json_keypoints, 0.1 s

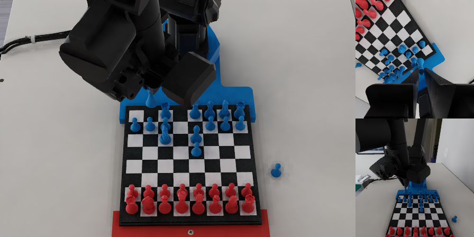R 115 -54 91, -8 8 -99, -64 -77 -1, 9. Camera 582 -33 659, -58 2 -81, 3 100 0
{"arm": {"points": [124.0, -63.6, 210.5, 123.8, -42.9, 91.5, 105.5, -64.8, 91.1]}}

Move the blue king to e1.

{"arm": {"points": [124.1, -38.7, 213.2, 125.3, -16.8, 94.4, 106.9, -35.7, 93.7]}}
